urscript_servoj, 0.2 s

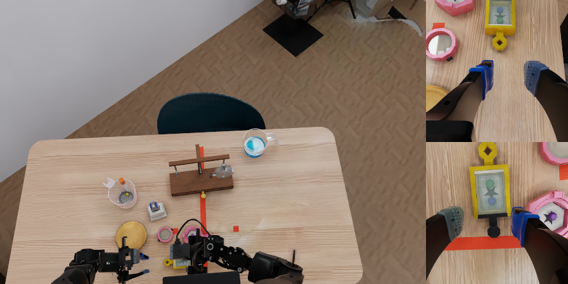R joints 25 22 -69 84 18 24 -41, 169 51 53, 3 40 -91, 100 -6 0, 50. L joints -26 -54 73 52 11 -34 -59, 161 190 64, 4 -80 -60, -100 -4 0, 33. Camera -29 -26 1299, 44 -2 -90, -6 -100 -1
servoj([0.4450, 0.3762, -1.2108, 1.4686, 0.3085, 0.4244, -0.7157]) # right
rq_move(120) # right
servoj([-0.4538, -0.9371, 1.2738, 0.9035, 0.1857, -0.5949, -1.0258]) # left
rq_move(168) # left

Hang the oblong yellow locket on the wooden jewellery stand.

servoj([0.4860, 0.2923, -1.2241, 1.4403, 0.3307, 0.4396, -0.8219]) # right
rq_move(117) # right
servoj([-0.4732, -0.9796, 1.2858, 0.8642, 0.2161, -0.5980, -1.0907]) # left
rq_move(164) # left
